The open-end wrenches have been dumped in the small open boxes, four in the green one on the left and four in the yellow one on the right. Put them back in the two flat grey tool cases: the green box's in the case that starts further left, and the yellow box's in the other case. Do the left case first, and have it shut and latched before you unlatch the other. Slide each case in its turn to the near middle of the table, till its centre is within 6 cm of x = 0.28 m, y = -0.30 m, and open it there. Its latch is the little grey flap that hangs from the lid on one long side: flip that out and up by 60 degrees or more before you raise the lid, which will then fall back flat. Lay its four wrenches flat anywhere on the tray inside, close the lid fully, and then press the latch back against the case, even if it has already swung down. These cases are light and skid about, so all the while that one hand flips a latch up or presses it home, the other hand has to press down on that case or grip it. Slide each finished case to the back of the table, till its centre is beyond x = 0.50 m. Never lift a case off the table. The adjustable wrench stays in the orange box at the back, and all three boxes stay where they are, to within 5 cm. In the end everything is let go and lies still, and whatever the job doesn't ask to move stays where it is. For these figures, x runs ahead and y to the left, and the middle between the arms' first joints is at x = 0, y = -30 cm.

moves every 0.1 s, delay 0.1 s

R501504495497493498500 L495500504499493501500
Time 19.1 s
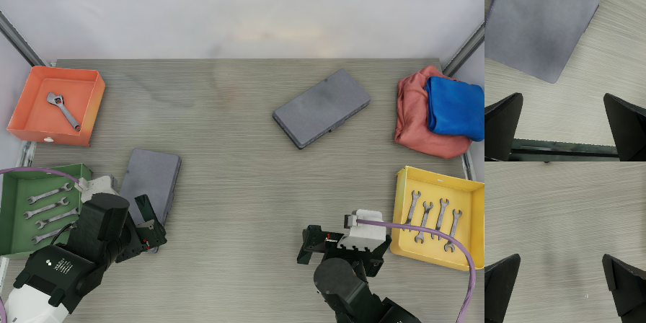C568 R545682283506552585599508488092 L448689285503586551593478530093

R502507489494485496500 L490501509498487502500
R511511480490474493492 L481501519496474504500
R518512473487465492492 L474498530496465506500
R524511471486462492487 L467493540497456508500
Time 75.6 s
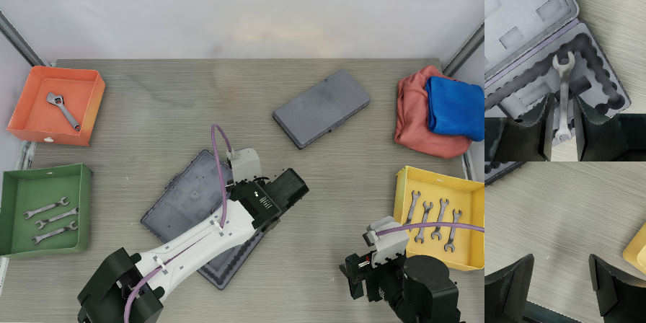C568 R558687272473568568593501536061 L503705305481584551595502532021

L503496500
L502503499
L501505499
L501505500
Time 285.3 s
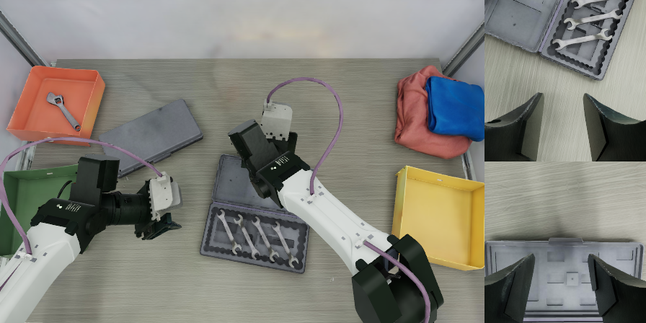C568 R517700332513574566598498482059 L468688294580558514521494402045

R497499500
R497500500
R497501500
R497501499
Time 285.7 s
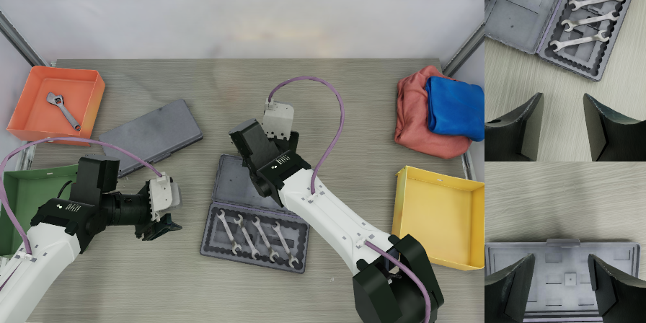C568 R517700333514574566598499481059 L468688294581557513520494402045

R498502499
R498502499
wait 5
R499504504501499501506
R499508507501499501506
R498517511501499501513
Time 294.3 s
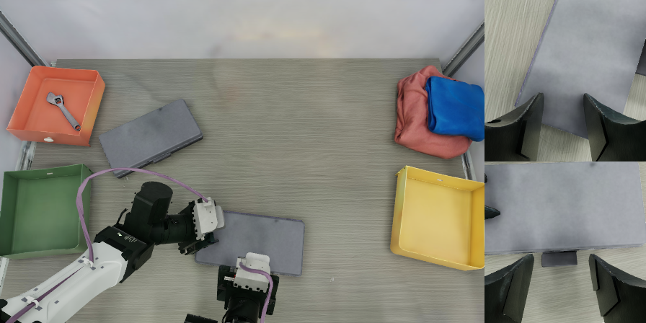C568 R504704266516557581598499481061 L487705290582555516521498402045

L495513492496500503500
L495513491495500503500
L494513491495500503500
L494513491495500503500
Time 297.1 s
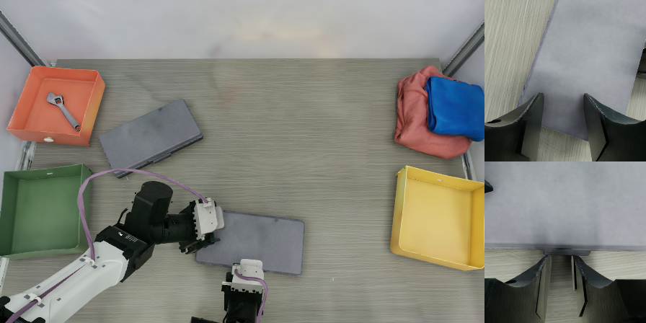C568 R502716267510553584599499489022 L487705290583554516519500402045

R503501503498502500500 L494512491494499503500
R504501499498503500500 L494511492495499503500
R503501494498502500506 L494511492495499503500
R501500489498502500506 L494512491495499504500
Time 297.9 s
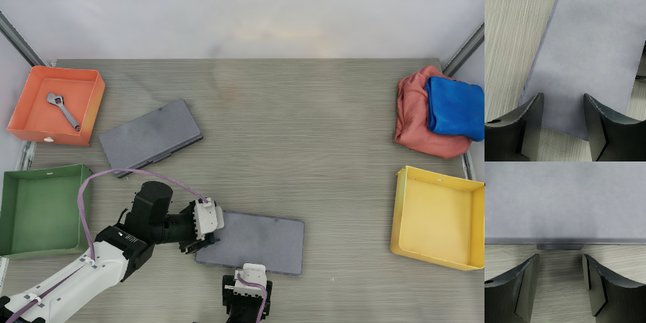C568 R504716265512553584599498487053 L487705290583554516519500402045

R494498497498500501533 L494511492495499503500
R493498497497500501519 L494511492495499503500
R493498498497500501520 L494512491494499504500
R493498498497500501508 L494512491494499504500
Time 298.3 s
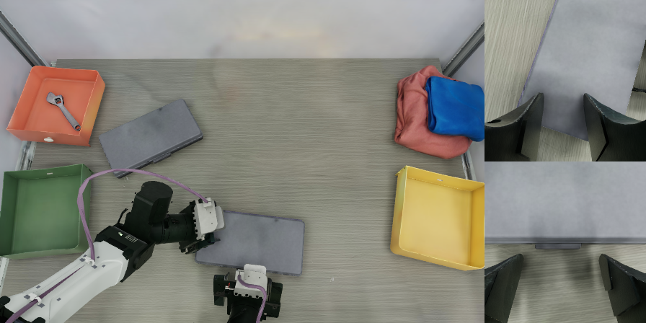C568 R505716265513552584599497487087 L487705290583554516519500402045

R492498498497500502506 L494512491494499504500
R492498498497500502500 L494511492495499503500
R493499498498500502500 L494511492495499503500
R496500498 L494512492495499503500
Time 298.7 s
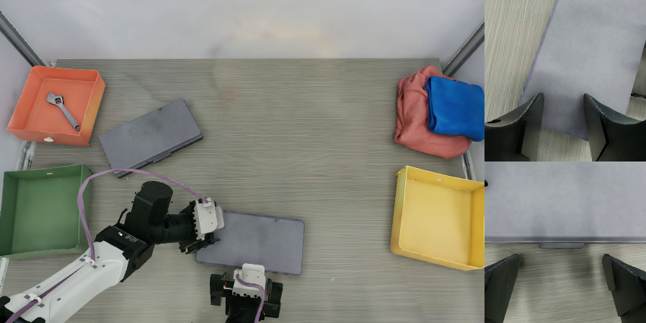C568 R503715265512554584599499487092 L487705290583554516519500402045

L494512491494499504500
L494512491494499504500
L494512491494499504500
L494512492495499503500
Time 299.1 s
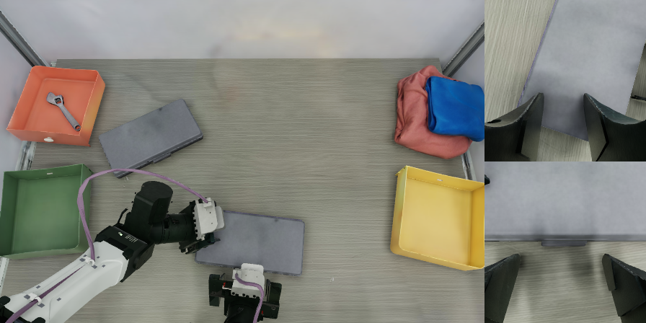C568 R503716264512554583599498487092 L487705290583554516519499402045

L494511492495499503500
L494512492495499503500
L494512491494499504500
L494512491494499504500
L494512491494499504500
L494512492495499503500
L493509491494499504500
L492506491493499504500
L488497490492500505500
L485487491491500505500
R499499504 L474472486492500504521
R498499506500499500500 L465457483494500503521
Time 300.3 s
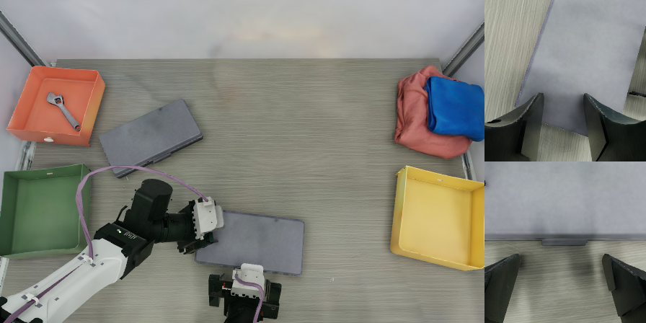C568 R503715264512554583599499487092 L484705288580558512519494402050

R497498513 L463446484498500501530
R497497520 L469435492504501497516
R499497542500503500500 L482437501509503494517
R502497562500508500500 L490446504510503493507
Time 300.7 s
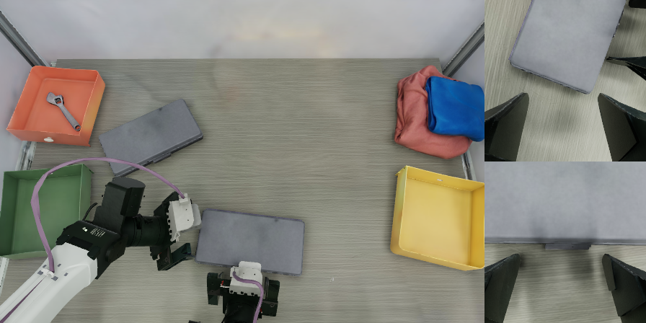C568 R502715268512554583599498487092 L471695284576563512524489404082

R503498576499509500500 L499460505509504494505
R504498582500509500500 L504467506509504494500
R507498581501507500500 L507469508510503494500
R508498579501505500500 L508468511511503493500
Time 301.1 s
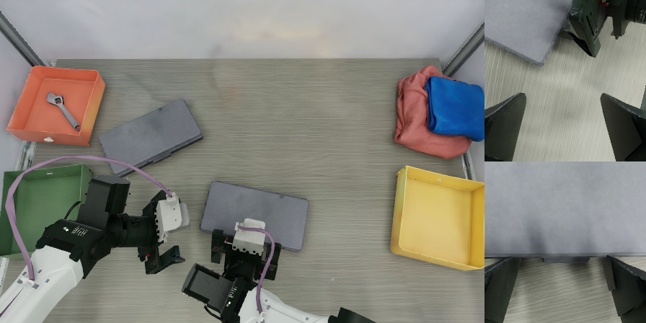C568 R505716291523556580597497474092 L469693282576564509523487404086

R509497579501505500500 L508468512511503493500
R510497580501505500500 L508468513512503493500
R513498580500505500500 L507471512511502493500
R516497579501506501500 L505479508508501495500
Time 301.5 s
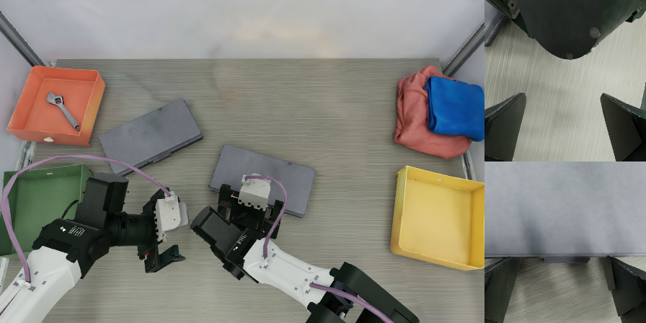C568 R509715314529555578594497467092 L470687284579560512521492403086

R517498570500504500500 L503490506504501497500
R516498563501502501500 L502498505
R513498547501500500500 L501501504
R510498535501500501500 L500504503
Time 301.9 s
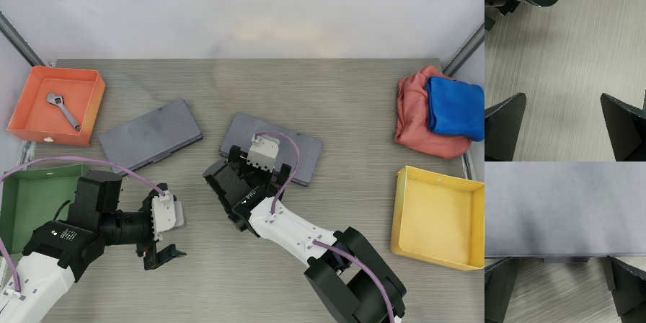C568 R514716332534556576592497461092 L471684285581557513520495402086

R506498523 L499505502
R503498515 L499505501
R503498511 L499503500
R503498510
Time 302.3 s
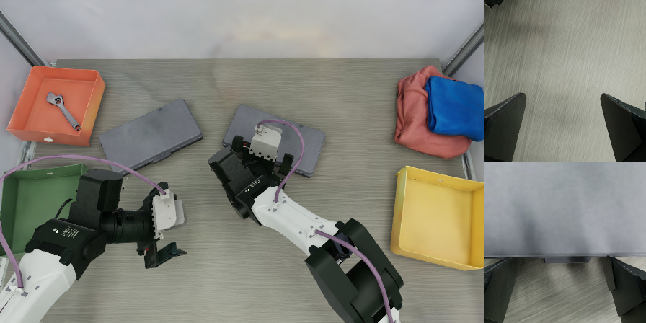C568 R515716335534556576592497461092 L471685286581557513520494402086

R503498510
R503498510
R503498510
R502498508
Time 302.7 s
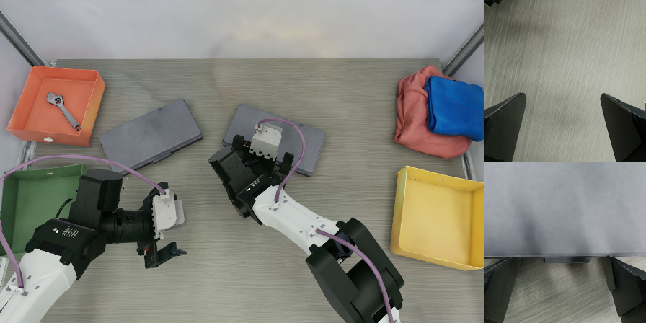C568 R515716336533556576592497462092 L471685286581557513520494402086

R501498505
R500498503
R499498501
R499498501
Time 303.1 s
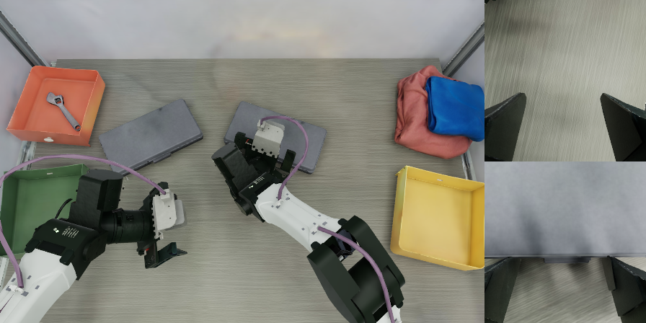C568 R516716338533556576592498462092 L471685286581557513520494402086

R499498500
R499498500
R499498500
hold
R499498496
R499497492
R497489482500501499500
R495482472499501498500
R494464466
R492445460
R492440465500500499500
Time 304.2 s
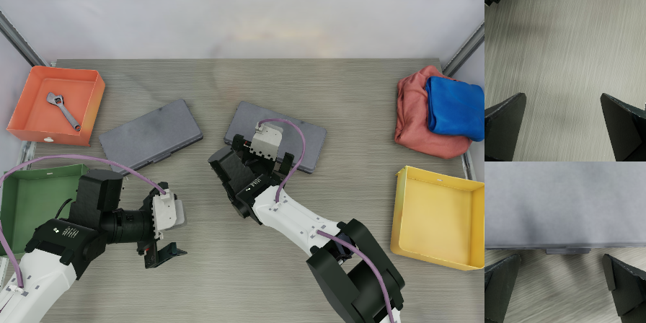C568 R513712333533556576592497462092 L471685286581557513520494402086

R495442475502500500500
R500460484
R505479487
R505490487498501497500
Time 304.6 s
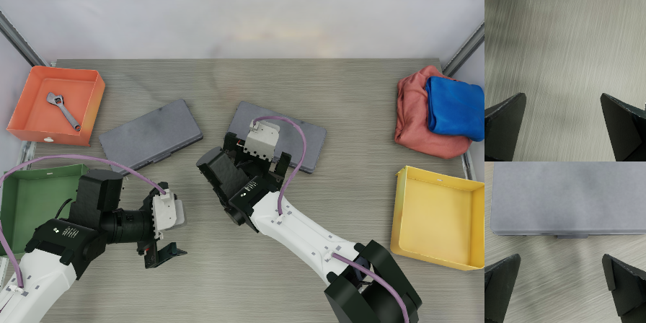C568 R511700330531555578593501462092 L471685286581557513520494402086

R504492487498501497500
R503491488
R502490489
R501490491
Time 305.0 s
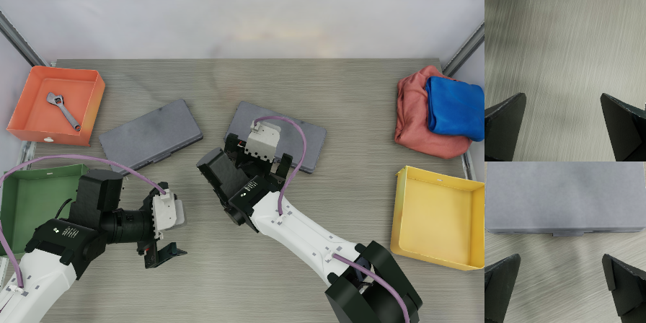C568 R512700329533556576592498461092 L471685286581557513520494402086

R500489494
R501490497
R501493500
R501498501
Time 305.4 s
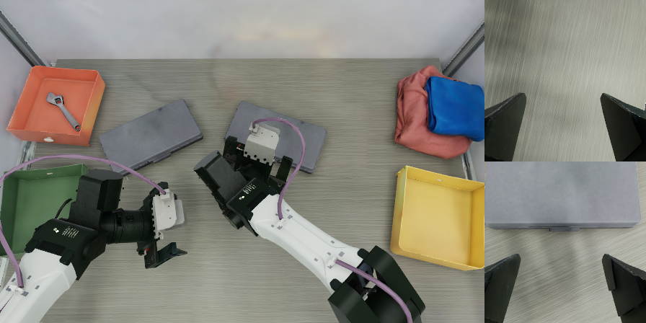C568 R512697327533555576592498461092 L471685286581557513520494402086

R500502501
R500504501
R500504501
R500504501
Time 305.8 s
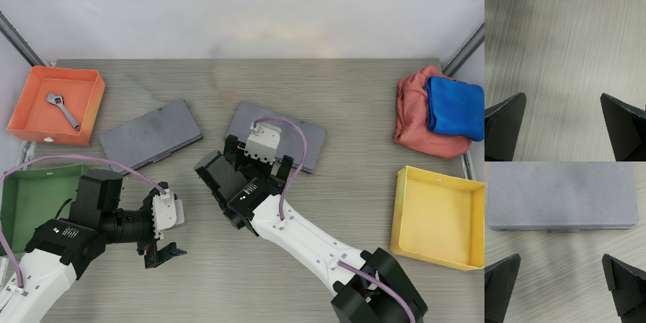C568 R512697327533555577592498461092 L471685286581558513520494402086

R500504501
R500503501
R500503501
R500503501
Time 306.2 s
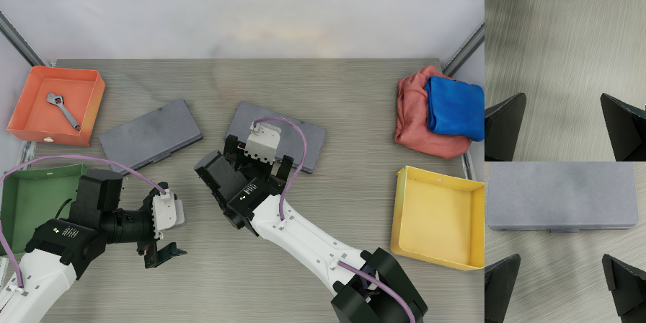C568 R512697327533555577592498461092 L471685286581558513520494402086

R500503501
R500503501
R500503500
R500503500
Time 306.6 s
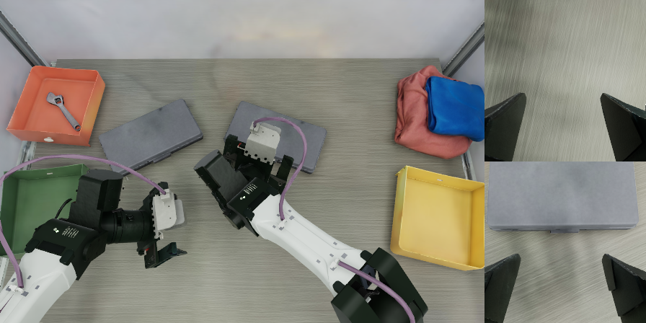C568 R512696327533555577592499461092 L471685286581558513520494402086

R500503500
R500503500
R500503500
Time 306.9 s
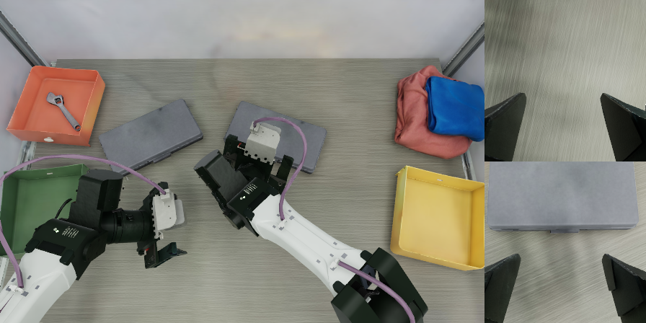C568 R512696327533555577592499461092 L471685286581558513520494402086

R499503500
R499503500
R499503500
R500503500
done
